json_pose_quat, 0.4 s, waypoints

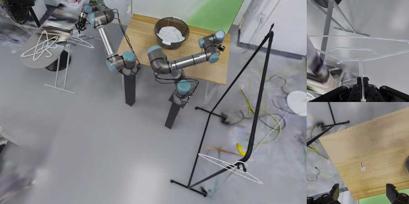R 372 -355 403, 46 1 -89, 0 100 1, 87. L 105 1033 -17, -73 -8 -67, 34 -90 -26, 6. Camera -1050 -474 1805, 43 18 -89, 52 -85 8
{"right": {"position": [0.372, -0.355, 0.403], "rotation": [0.236, 0.002, 0.972, 0.007], "gripper": 0.087}, "left": {"position": [0.105, 1.033, -0.017], "rotation": [0.051, -0.890, -0.212, 0.400], "gripper": 0.006}}

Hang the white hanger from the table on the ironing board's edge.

{"left": {"position": [0.092, 1.079, -0.017], "rotation": [0.052, -0.890, -0.213, 0.400], "gripper": 0.000}}
